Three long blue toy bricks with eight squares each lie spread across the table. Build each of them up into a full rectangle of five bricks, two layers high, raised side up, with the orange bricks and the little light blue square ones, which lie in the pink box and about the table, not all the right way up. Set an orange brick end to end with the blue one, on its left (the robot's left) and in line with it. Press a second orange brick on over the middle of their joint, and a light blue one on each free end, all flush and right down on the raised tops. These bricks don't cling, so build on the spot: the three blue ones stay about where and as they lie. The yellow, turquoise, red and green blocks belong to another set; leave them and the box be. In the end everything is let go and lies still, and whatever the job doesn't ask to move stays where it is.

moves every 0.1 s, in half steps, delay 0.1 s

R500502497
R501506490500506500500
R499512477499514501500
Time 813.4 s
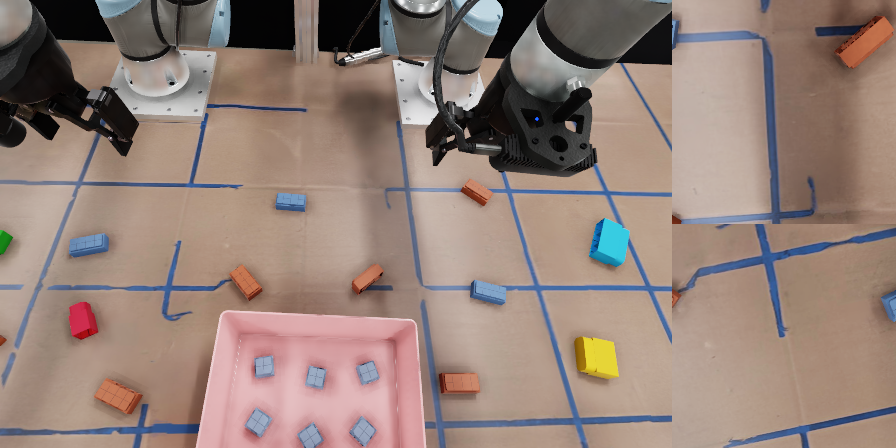C560 R432597330498599513402495518087 L553603332494599515400494502088

R499520462497524503500
R498530445496534504500
R499540429496544504500
R498550415495552506500
R497560401495560506500
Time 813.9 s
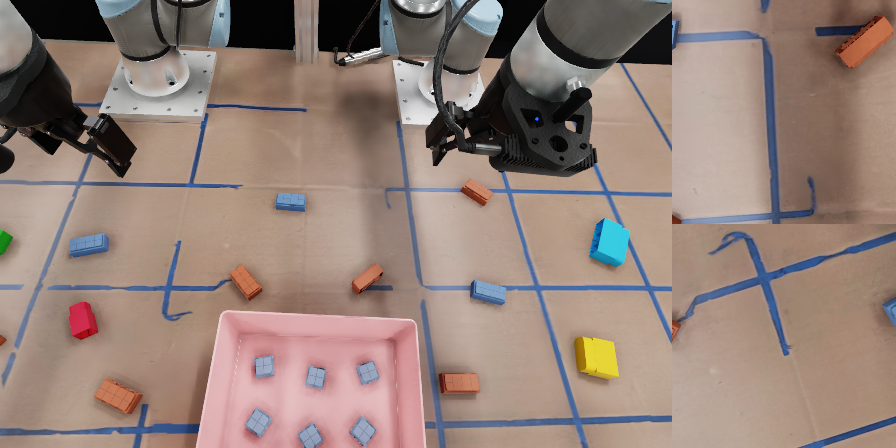C560 R432601324498599513405494531087 L553603332494599515400494502088

R498570391493568507500
R498580383492574506500
R497590377492580506500
R496598373492584506500
R494606371492588506500
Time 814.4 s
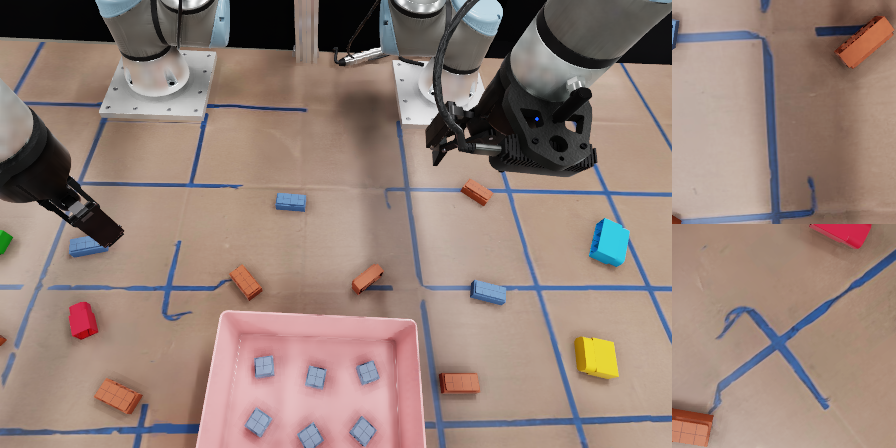C560 R431612308498599510422492562087 L553603332494599515400494502088

R494612371492590506500
R494618371492592506500
R493624376492592506500
R493626379492592503500
R492628386492590503500
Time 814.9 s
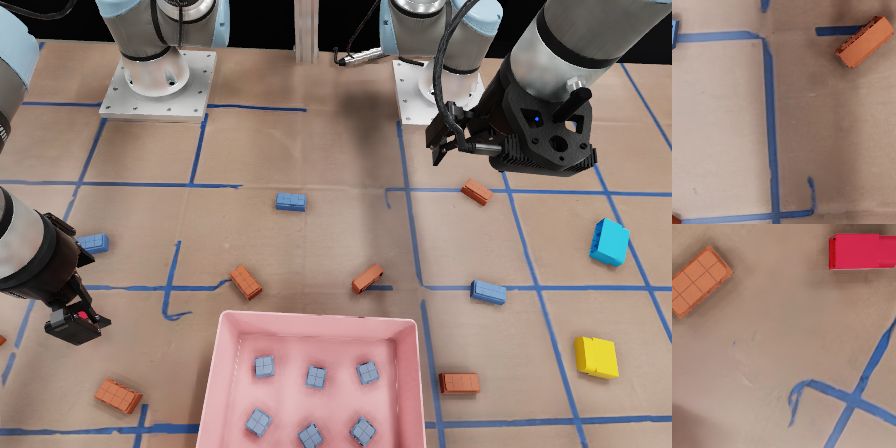C560 R430627291499600507455493589087 L553603332494599515400494502088

R494628393493588502500
R494624401493584502500
R494620411493578502500
R494612420494572500500
R493604430494566500500
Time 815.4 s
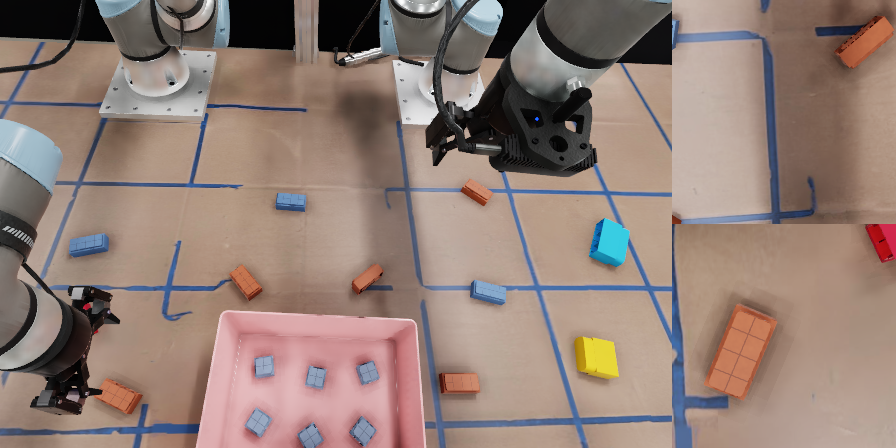C560 R429647273500600503503497600087 L553603332494599515400494502088

R495594439494558500500
R494580449496550499500
R495564461497540500500
R497546470497528500500
R498530482499518499500
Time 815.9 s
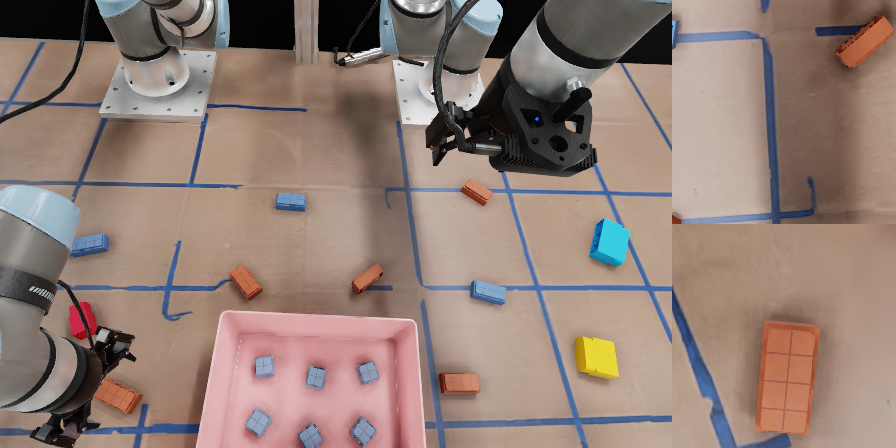C560 R429661265500600501531499595087 L553603332494599515400494502088

R499518489500510500500
R498510493
R498504496
hold
hold
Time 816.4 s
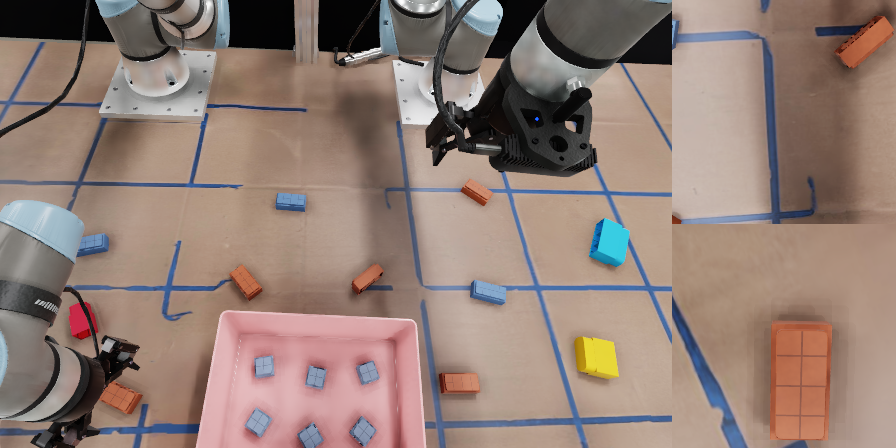C560 R429663263500600501537500593087 L553603332494599515400494502088

hold
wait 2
R490506502500502500462
R479510505500502500462
R475518507500502500462
R474526509
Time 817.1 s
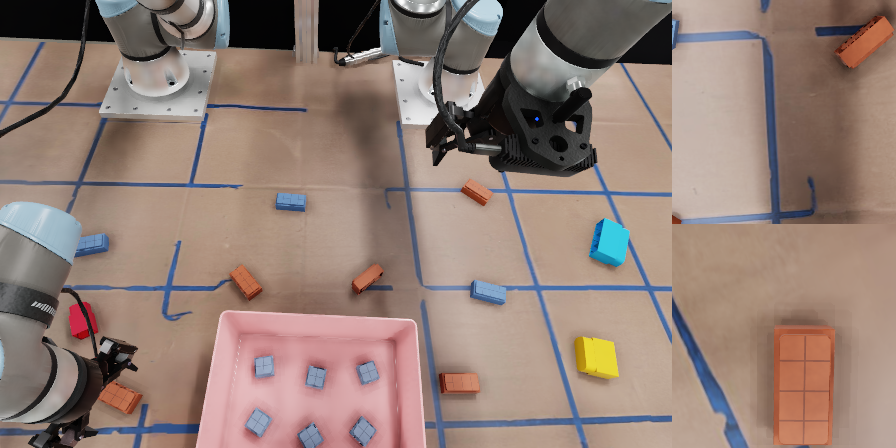C560 R427664263500600501538499593080 L553603332494599515400494502088

R481522507499502499477
R485526505499502499492
R490528505
R495528503
R496530502
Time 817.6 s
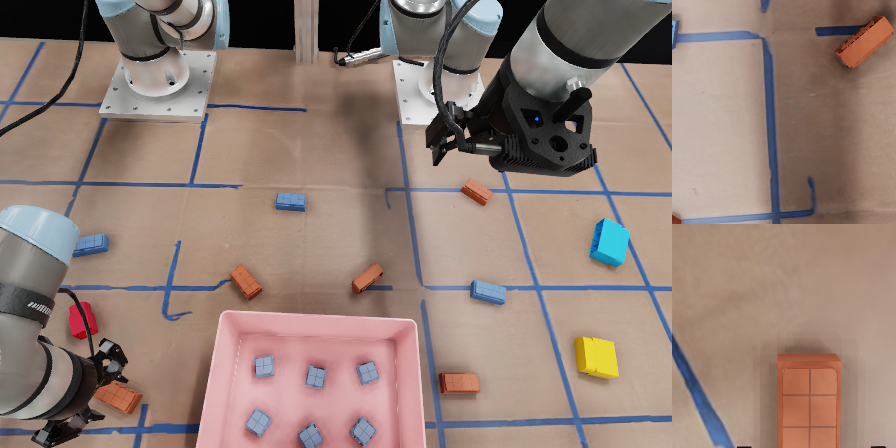C560 R424668264500600500539500592050 L553603332494599515400494502088

R499528501
R499528501
R500526503
R500520503
R500518503
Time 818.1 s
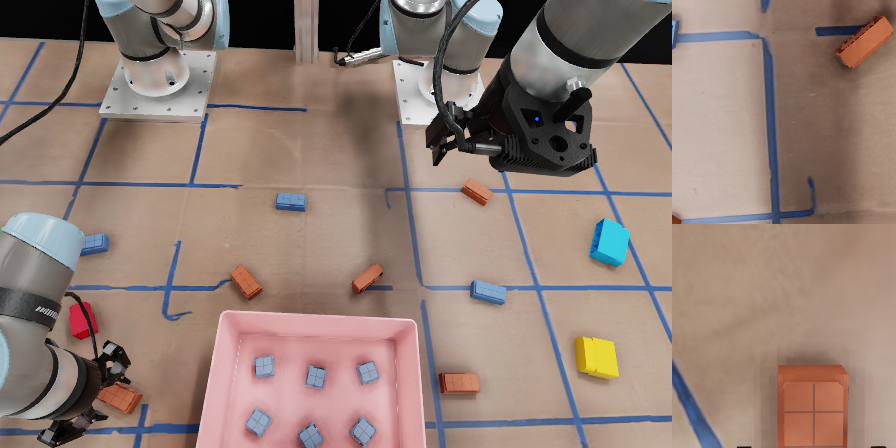C560 R424672264500600500539500592050 L553603332494599515400494502088

R501516501
R501516501
R501516501
R501514501
R501514501
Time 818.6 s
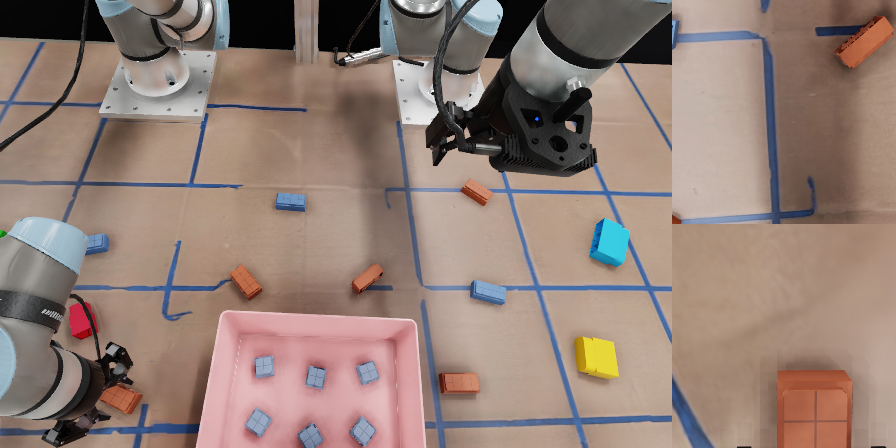C560 R424674264500600500539500592050 L553603332494599515400494502088

R501512501
R501512501
R501510501
R501510501
R501510501
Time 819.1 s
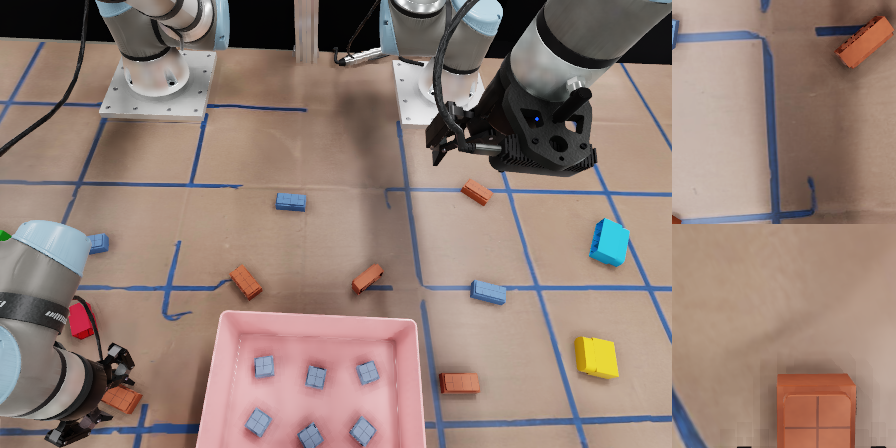C560 R424675264500600500539500592050 L553603332494599515400494502088

R501510501
R501510501
R501510501
R501510501
R501510501
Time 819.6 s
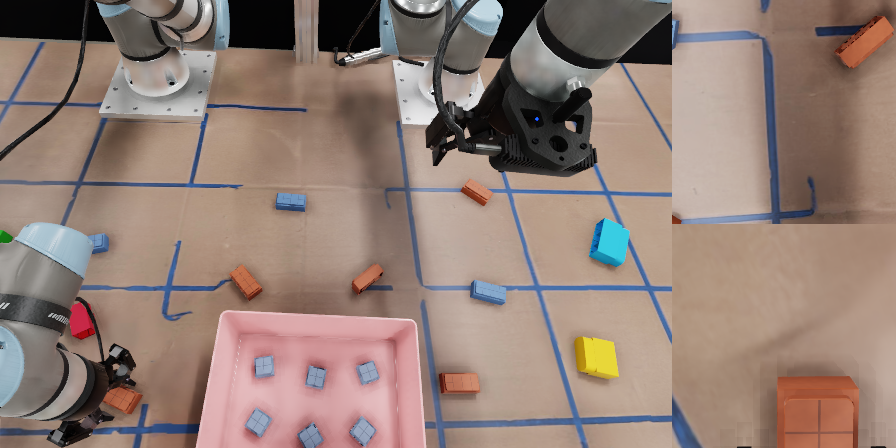C560 R424677264500600500539500592050 L553603332494599515400494502088

R501510501
R501508501
R501506501
R501504501
hold
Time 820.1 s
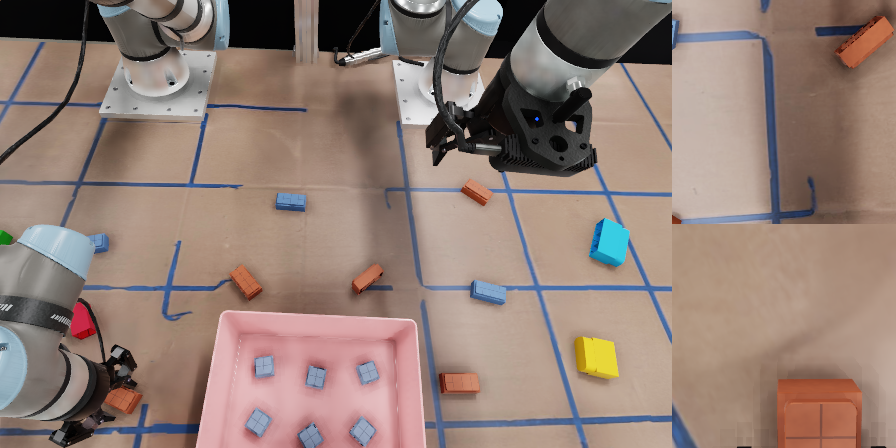C560 R424678264500600500539500592050 L553603332494599515400494502088

hold
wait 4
R500498500499500501460
R500498500499500501460
R500498500499500501460
hold
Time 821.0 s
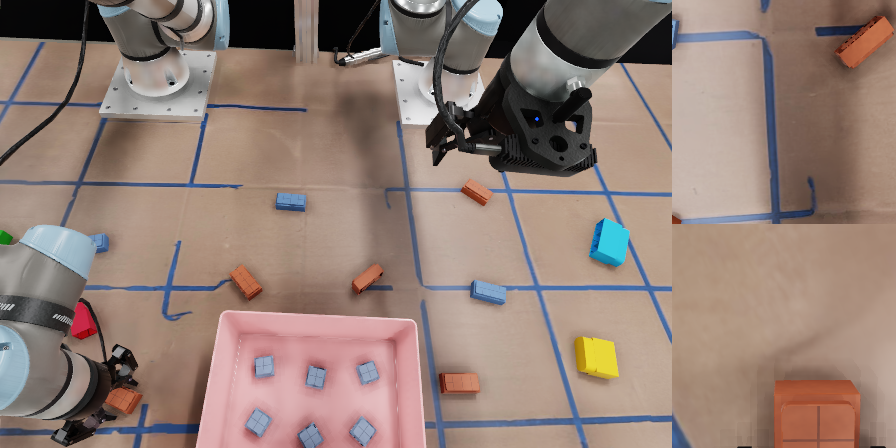C560 R424678264501600500539500592049 L553603332494599515400494502088

R500484500500500500465
R500466503500500500468
R499456501500500500468
R500448500500500500468
R500446497
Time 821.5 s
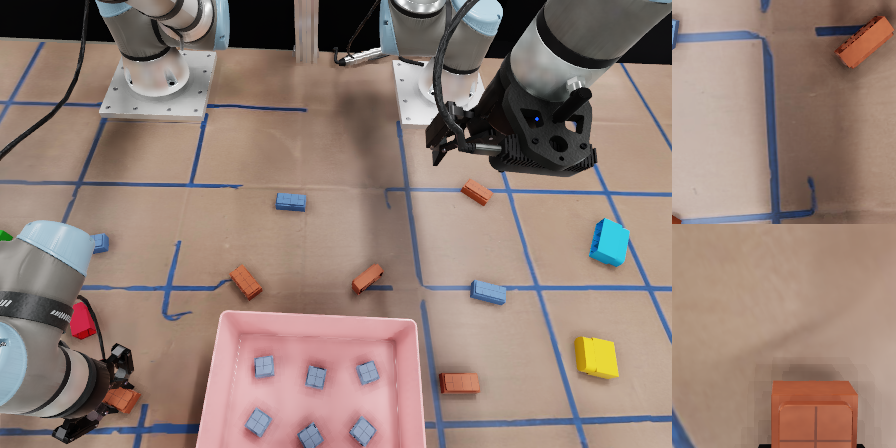C560 R424676265500600500539500592032 L553603332494599515400494502088

R500446497
R500446497
R500446497
R501458499
R500470500
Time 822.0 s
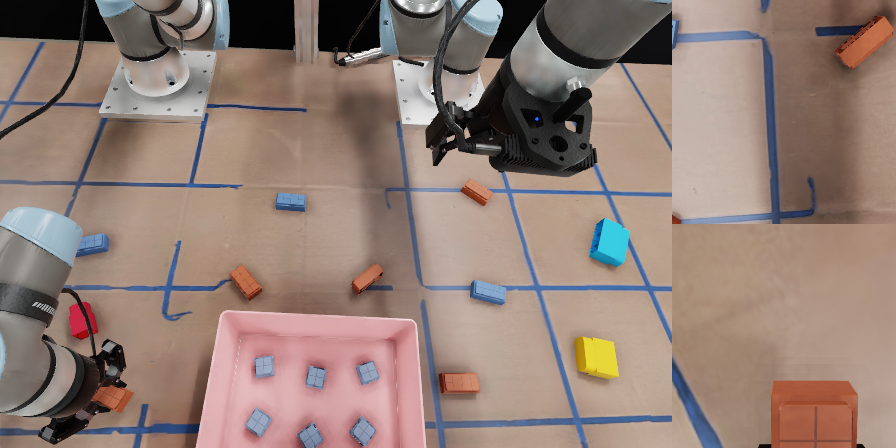C560 R424668265500600500539500592032 L553603332494599515400494502088

R500480500
R499488499
R500492497
R500494497
R500496497
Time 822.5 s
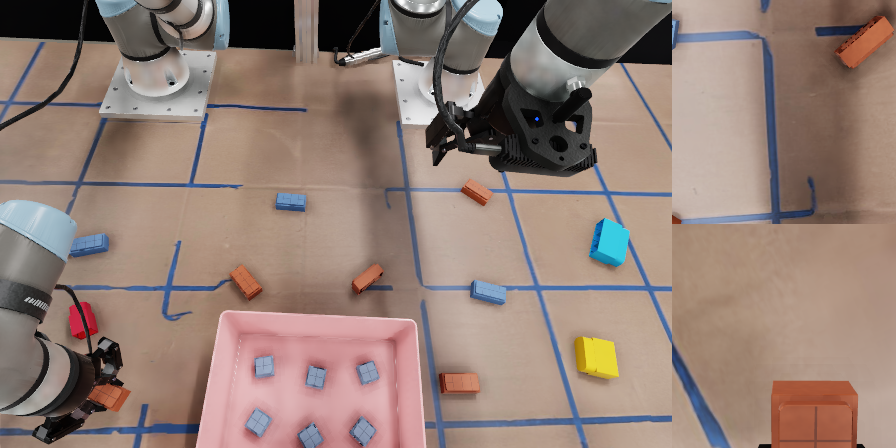C560 R424666265500600500539500592032 L553603332494599515400494502088

hold
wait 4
R496498507500498500490
R489494525500492500490
R476488551500484500490
R464482586500474500490
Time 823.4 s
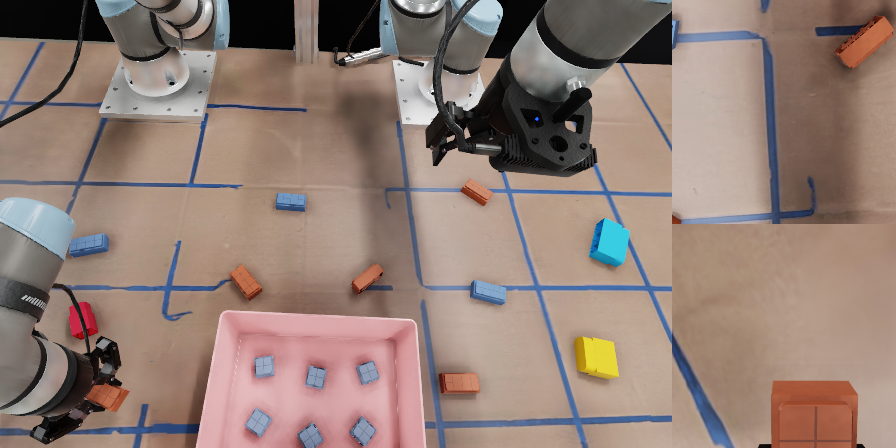C560 R423665265500600500538500593032 L553603332494599515400494502088

R452478620500466500490
R444476656500456500490
R441478686500450500490
R441484713500444500490
R447492731500442500490
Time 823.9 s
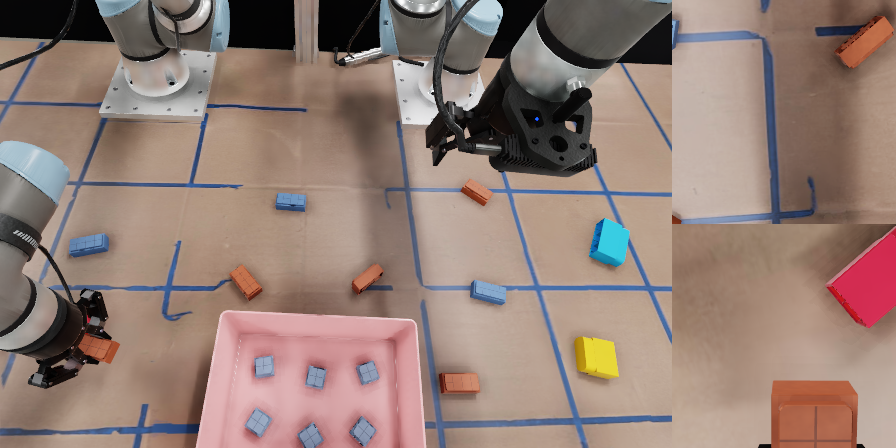C560 R417662280500600500523500597032 L553603332494599515400494502088

R453500742500440500490
R463508743500442500490
R473516731500446500490
R482520709500452500490
R490522676500460500490
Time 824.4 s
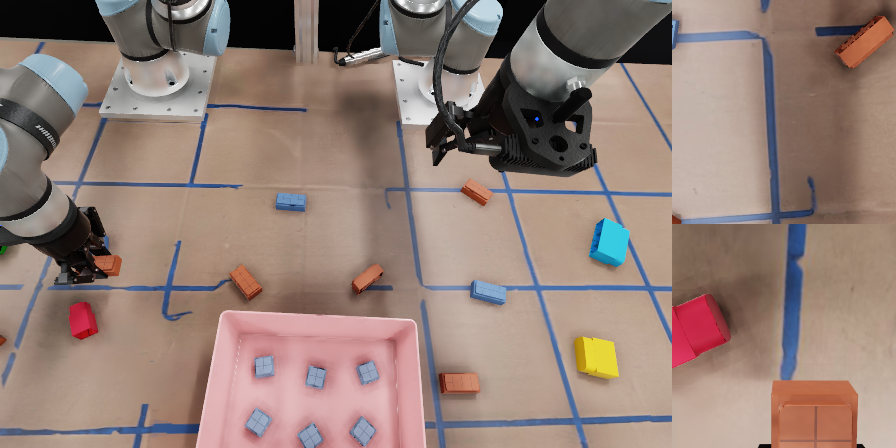C560 R409661318500600500490500599032 L553603332494599515400494502088

R495520632501470501490
R498516587501480501490
R499510552501488501490
R499506528
R499504516
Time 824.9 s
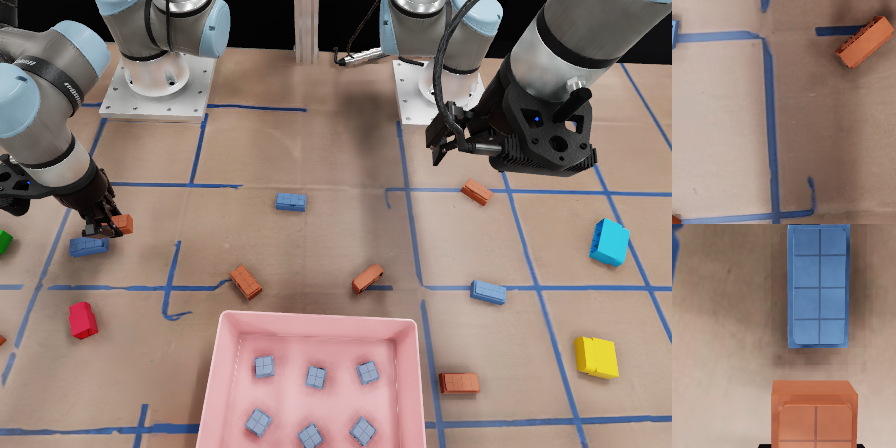C560 R409663336500600500476500597032 L553603332494599515400494502088

R499502507
R499502504
hold
hold
hold
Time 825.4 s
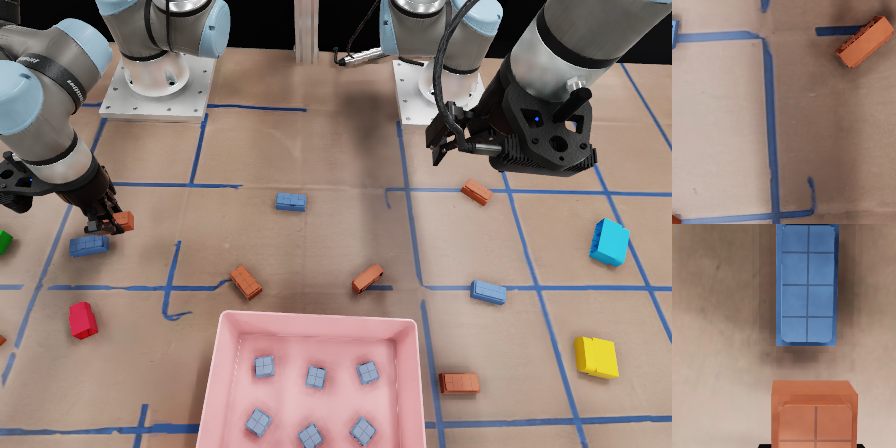C560 R408663338500600500474500597032 L553603332494599515400494502088

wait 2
R499512499
R496522499
R494524500
R496530502
R496532502
R497530500
R499530501
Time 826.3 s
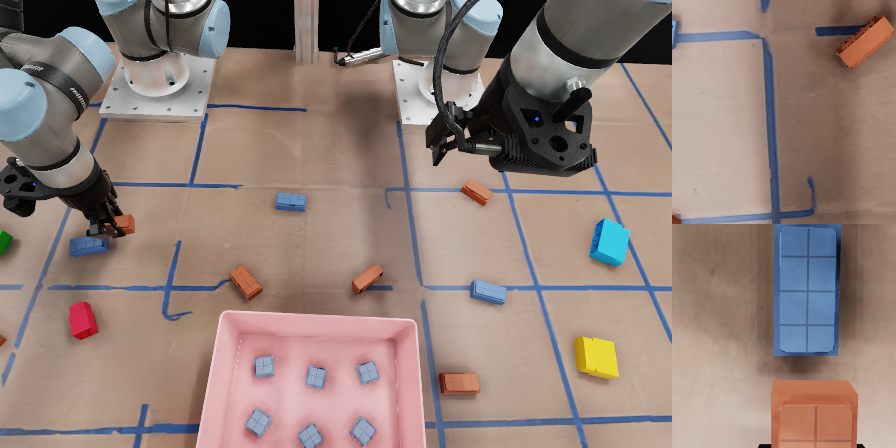C560 R408667338499600500474500597032 L553603332494599515400494502088

R499530501
R499530501
R500526500
R500524500
R500522500
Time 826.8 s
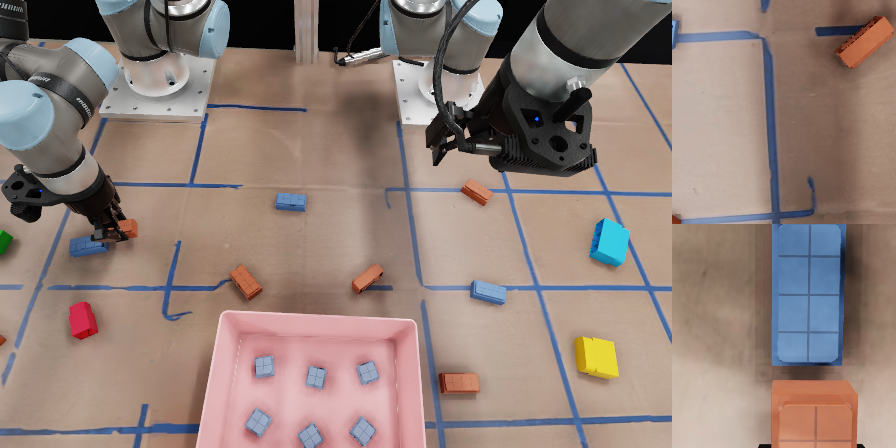C560 R407671338499600500474500597032 L553603332494599515400494502088

R500520500
R500520500
R501518501
R501516501
R501514501
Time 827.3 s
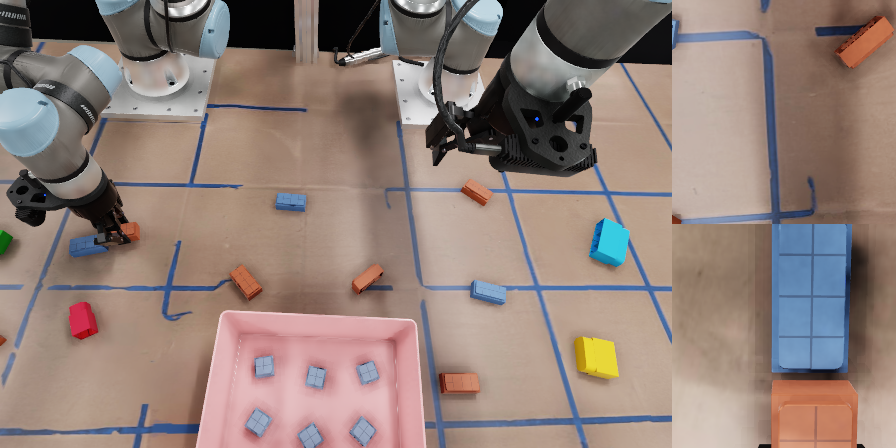C560 R407674338499600500474500597032 L553603332494599515400494502088

R501514501
R501514501
R500512500
R500512500
R500510500
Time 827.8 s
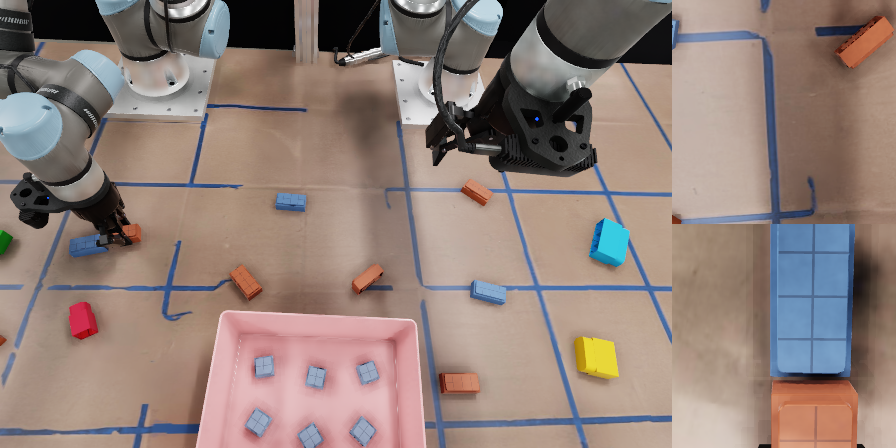C560 R407676338499600500474500597032 L553603332494599515400494502088

R501510501
R501510501
R500510500
R497508500
R497508500
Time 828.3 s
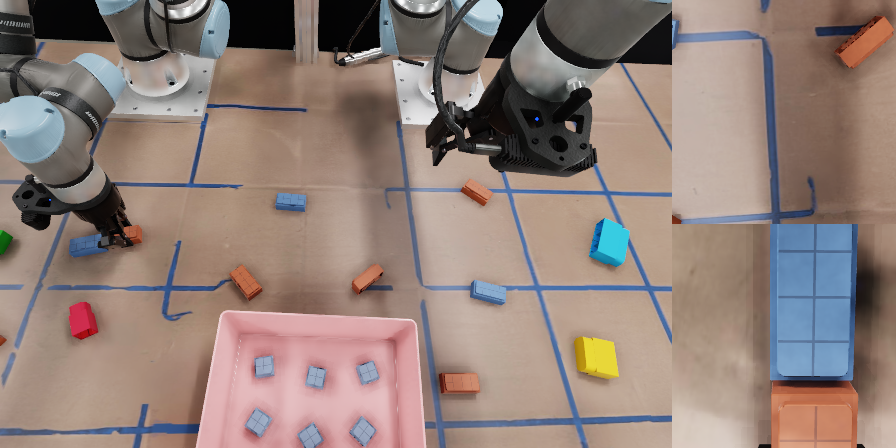C560 R407677338499600500474500597032 L553603332494599515400494502088

R496508499
R496508499
R496508499
R499506499
R499504499
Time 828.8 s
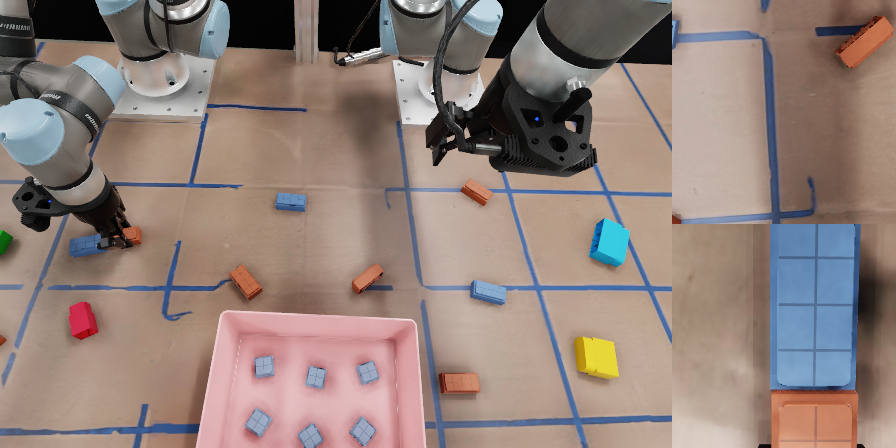C560 R407678338499600500474500597032 L553603332494599515400494502088

hold
hold
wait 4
R500500500499500499518
R500500500499500499518
R500500500499500499518
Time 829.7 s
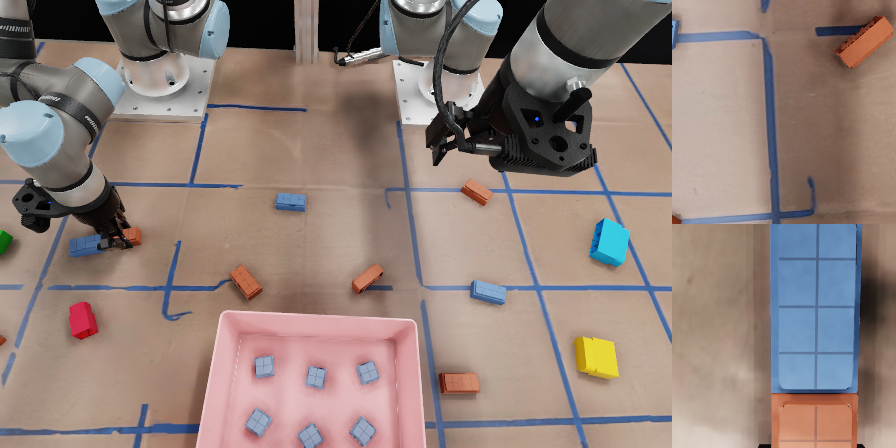C560 R407678338500600500474500597032 L553603332494599515400494502088

R500500503500500500518
R500488503500500500512
R501474501
R501464501
R500456500
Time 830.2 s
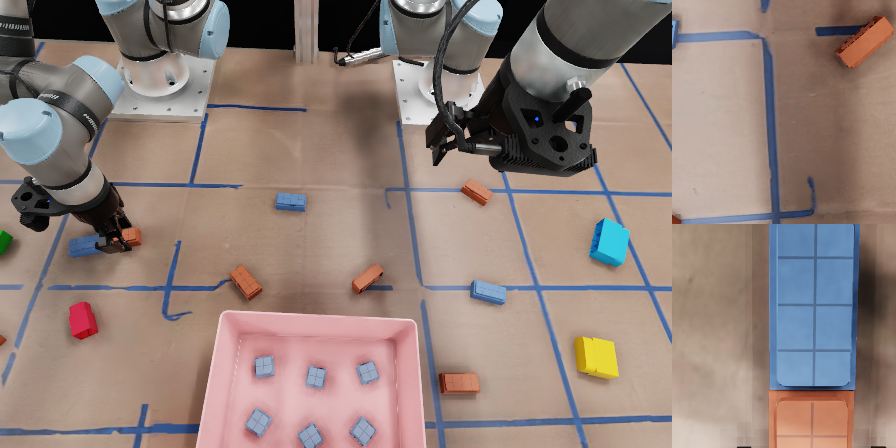C560 R407677338500600500474500597050 L553603332494599515400494502088

R500452497
R500450497
R500448500
R500448500
R500448500
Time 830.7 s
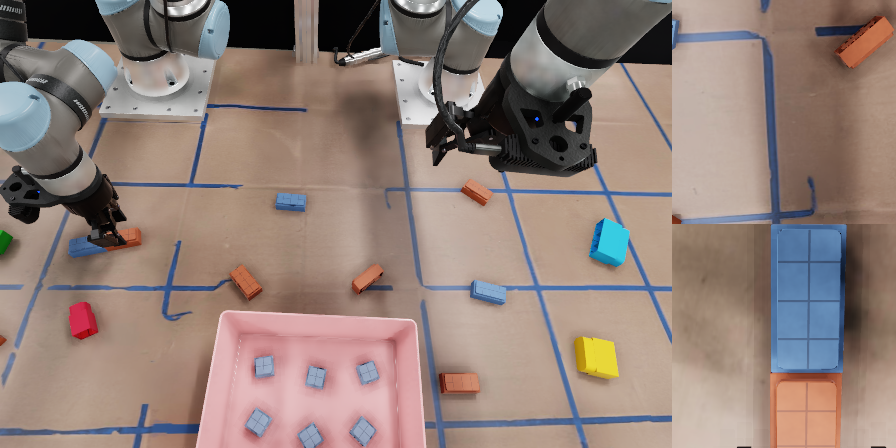C560 R407671338500600500474500597050 L553603332494599515400494502088

R500448500
R500460497
R500472497
R500484497
R500492497
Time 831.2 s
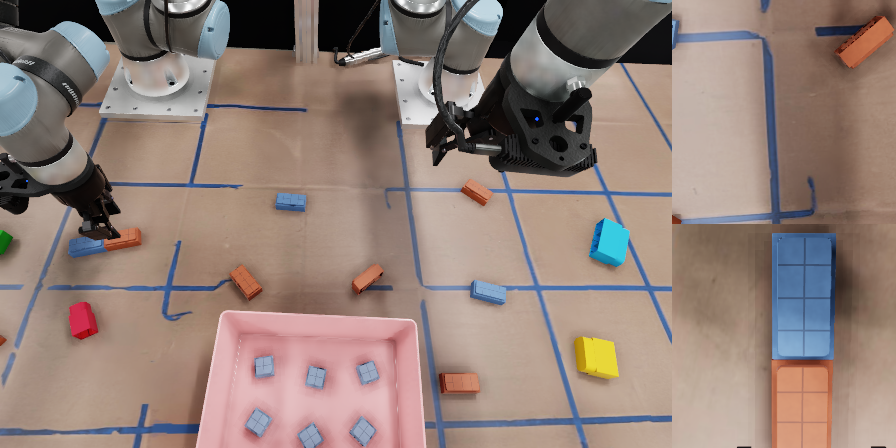C560 R407664338500600500474500597050 L553603332494599515400494502088

R500496500
hold
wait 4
R492500485500506500500
R470496449500520500500
R437492396500538500500
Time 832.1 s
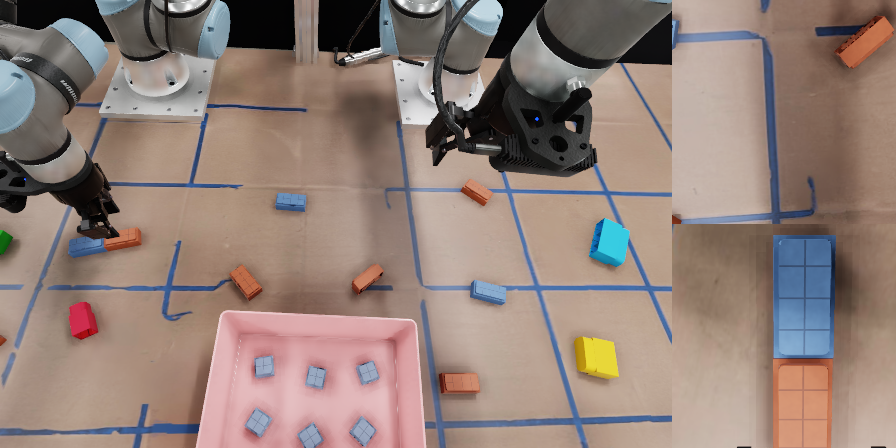C560 R406663337500600500475500597050 L553603332494599515400494502088

R397490342501560499500
R360494297501580499500
R380498331501568499500
R359506318500576500500
R345514316500580500500
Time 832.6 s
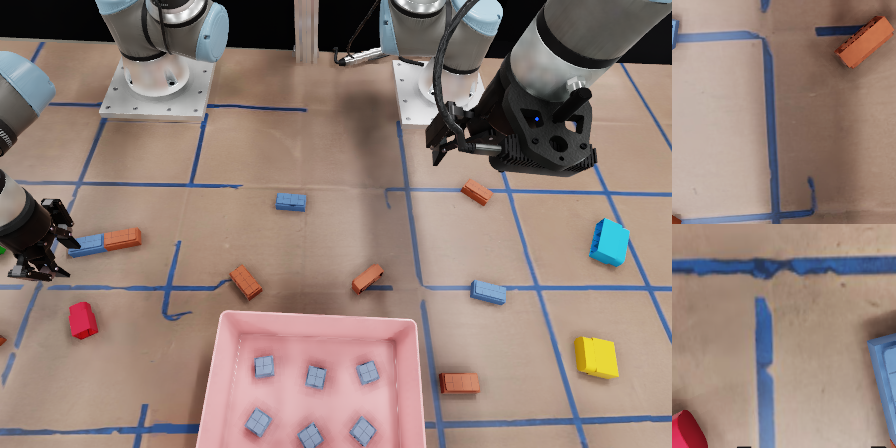C560 R392662315500600500504500600050 L553603332494599515400494502088

R332522315500584500500
R336526332500580500500
R364526370501564499500
R406520416501544499500
R442514451501526499500
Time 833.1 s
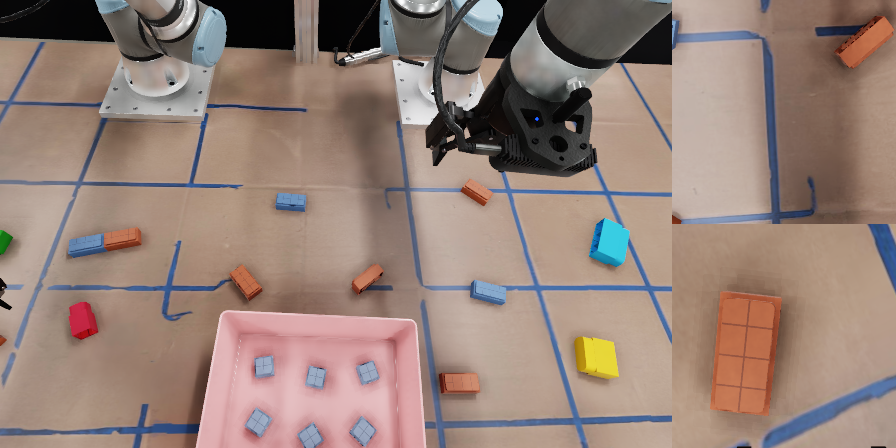C560 R370664290500600500542500591050 L553603332494599515400494502088

R470510476500514500500
R485506490500506500500
R493506496
R496504499
R497504500
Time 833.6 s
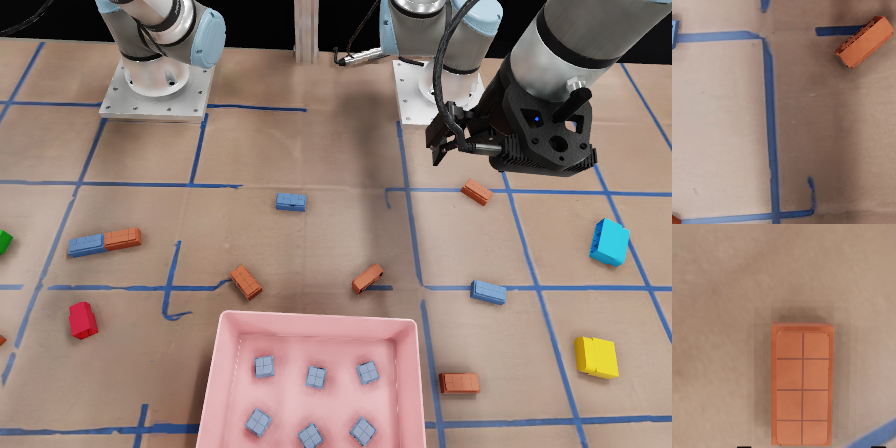C560 R364665285500600500550500587050 L553603332494599515400494502088

hold
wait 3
R492504506
R484508509
R484508509
R482514511
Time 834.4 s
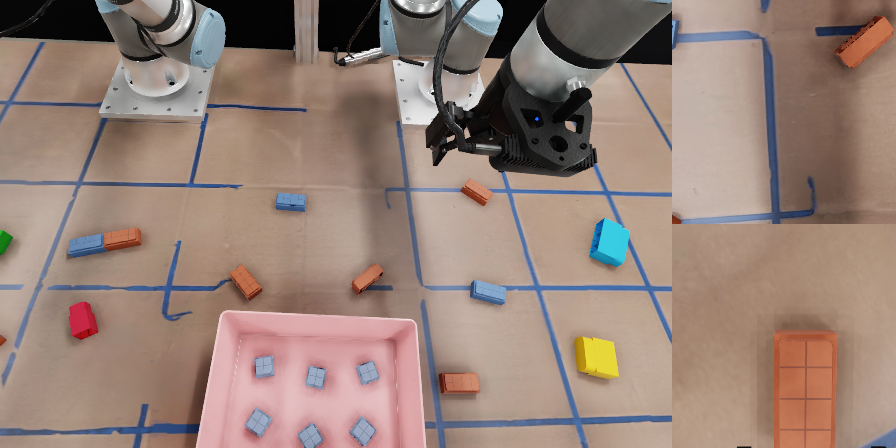C560 R363666286500600500550500587050 L553603332494599515400494502088

R484520509
R488524508
R489526506
R493526505
R495526503
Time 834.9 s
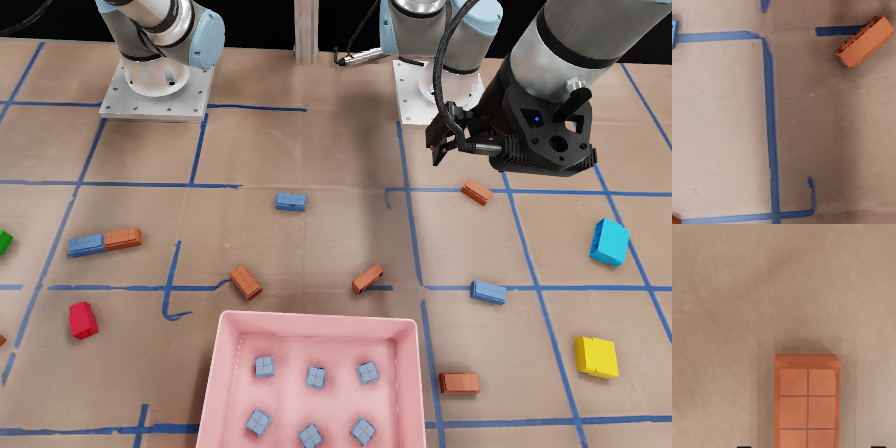C560 R361669287500600500550500587050 L553603332494599515400494502088

R496524502
R499522501
R499520501
R500520500
R500518500
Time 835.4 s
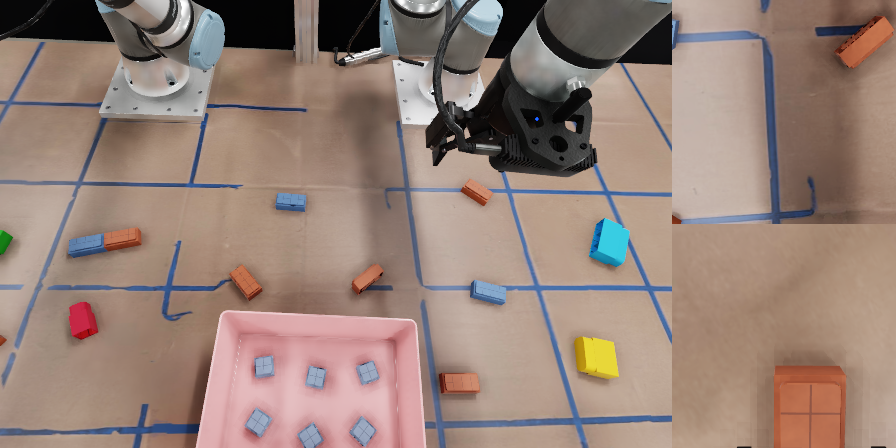C560 R360672287500600500550500587050 L553603332494599515400494502088

R500516500
R500514500
R500512500
R500510500
R501510501
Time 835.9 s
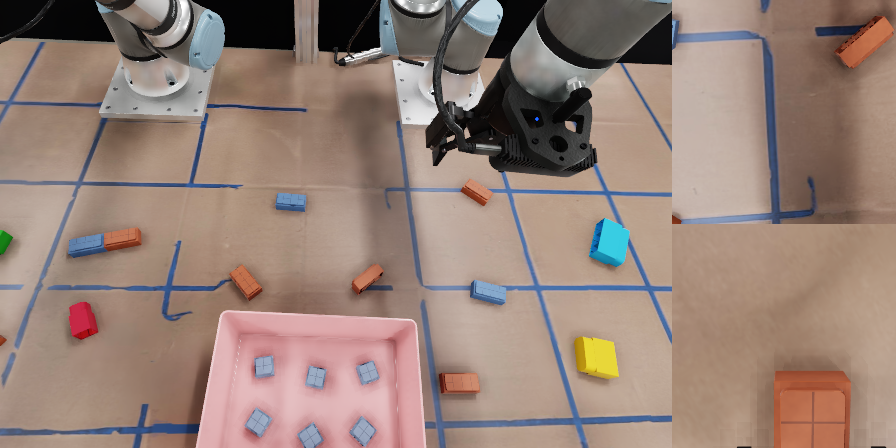C560 R360675287500600500550500587050 L553603332494599515400494502088

R501510501
R501510501
R500508500
R500508500
R500508500
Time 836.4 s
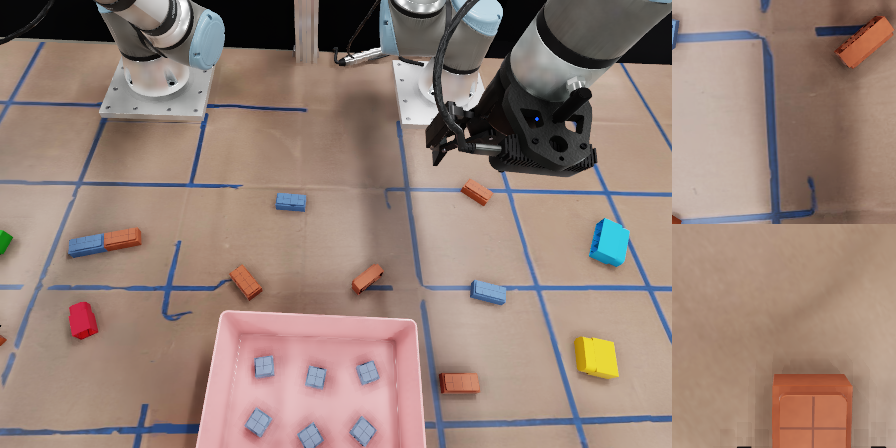C560 R360676287500600500550500587050 L553603332494599515400494502088

R500508500
R500508500
R500508500
R501510501
R501510501
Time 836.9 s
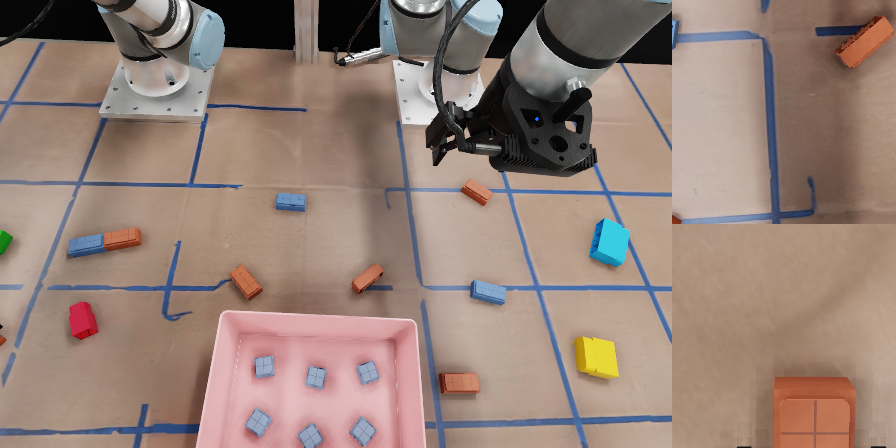C560 R360677287500600500550500587050 L553603332494599515400494502088

R501508501
R500504500
R500502500
hold
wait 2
R500500500500500500460
